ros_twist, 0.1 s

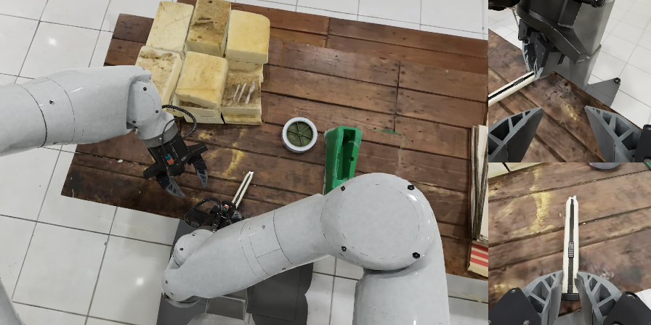R 269 38 47, 47 -14 -87, -28 -96 1, 18. L 309 138 97, -51 -38 -77, -61 79 1, 49. Camera 247 -2 763, 22 4 -98, 19 -98 0

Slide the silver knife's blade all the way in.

right_twist: {linear: {x: 0.136, y: -0.217, z: 0.143}, angular: {x: -0.01, y: 0.00, z: 0.17}}
right_gripper: {position: 0.000}
left_twist: {linear: {x: -0.003, y: 0.055, z: 0.025}, angular: {x: 0.01, y: 0.01, z: -0.03}}
left_gripper: {position: 0.050}
